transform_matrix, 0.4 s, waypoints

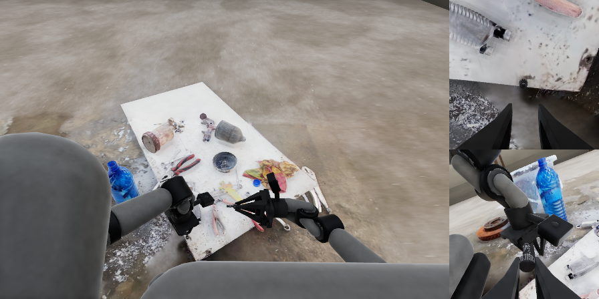R 402 13 192, 1 100 1, 94 -1 -34, 13. L 390 179 70, 0 -4 -100, -79 -61 3, 25. Base. Camera 64 58 767, 71 0 -71, 1 -100 1
right matrix: 0.335 0.942 0.014 0.402 -0.015 -0.009 1.000 0.013 0.942 -0.335 0.011 0.192; gripper: 0.013
left matrix: 0.611 -0.792 -0.001 0.390 -0.791 -0.610 -0.043 0.179 0.034 0.027 -0.999 0.070; gripper: 0.025
base: 0.000 0.000 0.000

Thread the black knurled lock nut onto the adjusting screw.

right matrix: 0.209 0.978 0.014 0.400 -0.015 -0.011 1.000 0.014 0.978 -0.209 0.013 0.192; gripper: 0.000
left matrix: 0.616 -0.788 -0.004 0.392 -0.788 -0.616 -0.009 0.181 0.005 0.009 -1.000 0.056; gripper: 0.026
